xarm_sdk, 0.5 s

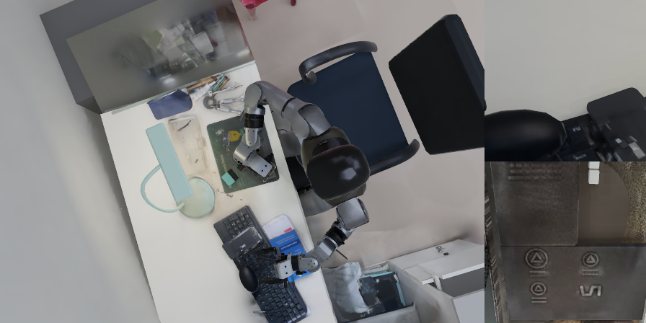R 184 -124 35, -8 12 -99, 87 50 -1, 71. L 300 211 129, 93 -24 -27, -24 -97 4, 82. Camera 242 -58 1486, -2 -5 -100, -92 40 0
right.set_servo_cartesian([183.9, -124.1, 34.9, -179.4, -8.0, 119.7])
right.set_gripper_position(732)
left.set_servo_cartesian([299.9, 211.4, 128.8, 172.2, -74.2, -6.6])
left.set_gripper_position(850)

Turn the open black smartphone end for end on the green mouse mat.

right.set_servo_cartesian([183.0, -119.0, 36.9, -179.6, -8.5, 168.2])
right.set_gripper_position(571)
left.set_servo_cartesian([299.9, 211.4, 128.9, 172.2, -74.2, -6.5])
